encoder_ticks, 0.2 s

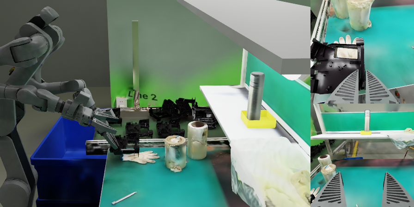R joints -128 4 8 -163 5 -17 7, 334 -261 362, 92 0 -38, -1 -100 -1, 119. L joints 88 3 20 -138 -6 70 18, 307 86 89, 50 -9 -86, -17 -99 0, 17. Camera 440 -1764 1007, 5 94 -34, 100 -5 0
587,2099,2140,194,2105,1858,2125,119,3048,2083,2279,473,1980,2843,2257,17

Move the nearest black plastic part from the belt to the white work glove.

587,2099,2140,194,2105,1858,2125,119,3023,2075,2285,514,1983,2827,2260,0
